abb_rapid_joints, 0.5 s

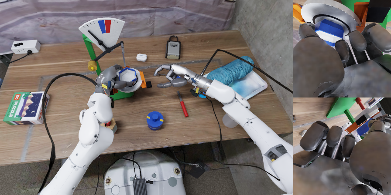R joints -41 -45 -29 -73 13 38 24, 546 -115 153, -9 90 -42, -99 -10 -1, 47, tips -48 -137 237, -46 -194 238, -14 -136 142, 7 -136 145, 23 -142 130. L joints 49 21 36 -125 44 55 -16, 570 25 163, 32 -56 -76, 87 50 0, 71, tips -44 125 233, -47 214 234, -12 139 144, 10 141 147, 28 145 133. Camera 98 -4 788, 50 -7 -86, -13 -99 0
T_ROB_R: MoveAbsJ [-41.1,-44.7,-29.5,-72.5,13.0,38.4,23.8], vmax, fine, tool0;
T_ROB_R: g_MoveTo 46.6;
T_ROB_R: Set_thumb [-48.4,-136.7,237.4];
T_ROB_R: Set_index [-46.1,-193.7,238.0];
T_ROB_R: Set_middle [-14.3,-136.1,142.0];
T_ROB_R: Set_ring [7.4,-135.8,145.2];
T_ROB_R: Set_little [23.1,-141.5,129.8];
T_ROB_L: MoveAbsJ [48.9,21.2,36.3,-124.7,43.8,55.4,-15.7], vmax, fine, tool0;
T_ROB_L: g_MoveTo 70.8;
T_ROB_L: Set_thumb [-44.5,125.1,233.0];
T_ROB_L: Set_index [-46.6,213.5,233.7];
T_ROB_L: Set_middle [-12.2,138.8,144.4];
T_ROB_L: Set_ring [10.1,140.6,147.0];
T_ROB_L: Set_little [28.4,144.6,133.1];

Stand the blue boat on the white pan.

T_ROB_R: g_MoveTo 47.5;
T_ROB_R: Set_thumb [-48.4,-137.1,237.4];
T_ROB_R: Set_index [-46.0,-193.3,238.0];
T_ROB_R: Set_middle [-14.3,-136.2,141.9];
T_ROB_R: Set_little [23.1,-141.6,129.7];
T_ROB_L: MoveAbsJ [48.5,20.4,36.1,-122.6,43.1,54.0,-14.5], vmax, fine, tool0;
T_ROB_L: g_MoveTo 34.4;
